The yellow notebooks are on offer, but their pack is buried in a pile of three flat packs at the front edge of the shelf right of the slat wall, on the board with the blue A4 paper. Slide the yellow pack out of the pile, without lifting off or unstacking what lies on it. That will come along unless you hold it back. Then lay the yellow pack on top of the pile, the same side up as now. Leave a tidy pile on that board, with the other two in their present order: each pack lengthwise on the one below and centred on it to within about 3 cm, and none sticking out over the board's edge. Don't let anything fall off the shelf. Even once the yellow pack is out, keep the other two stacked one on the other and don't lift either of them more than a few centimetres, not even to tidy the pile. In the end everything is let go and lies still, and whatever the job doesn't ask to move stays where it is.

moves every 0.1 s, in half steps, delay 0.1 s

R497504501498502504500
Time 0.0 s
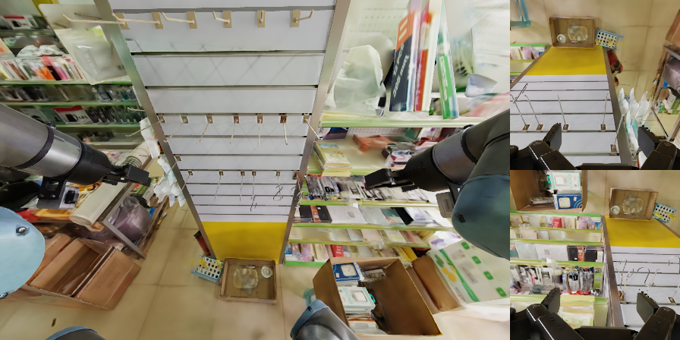C542 R582581322503588548400501504088 L416581328503587549400501505088

R489514504499504513500
R479530508497510527500
R468544512495516541500
R459554514489524554500
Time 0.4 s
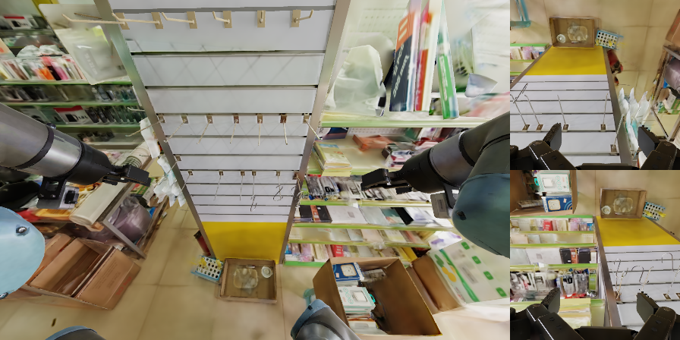C542 R580585323495588546401491507088 L416581328503587549400501505088

R449558517486530566500
R443556521483538578500
R439550525478546589500
R437540529472552597500
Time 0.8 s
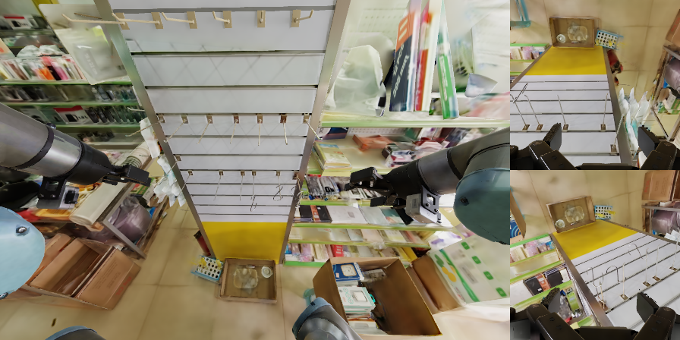C542 R570595326466584542417452529088 L416581328503587549400501505088

R442526533467558604500
R454512541460562609500
R472498549454566615500
R492490558449568620500
